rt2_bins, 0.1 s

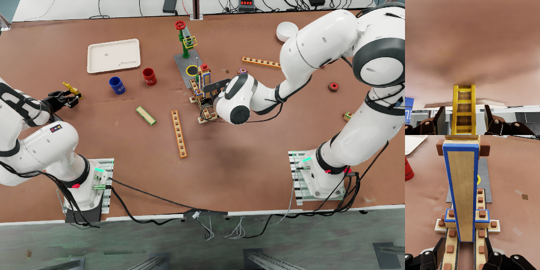R 323 -51 113, 67 22 -71, 31 -95 0, 58. L 433 646 41, 77 -40 -50, 47 89 0, 57. Camera -257 11 1030, 39 -1 -92, -5 -100 -1

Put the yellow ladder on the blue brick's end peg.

0 128 128 128 128 128 128 92 128 128 128 129 129 128 206
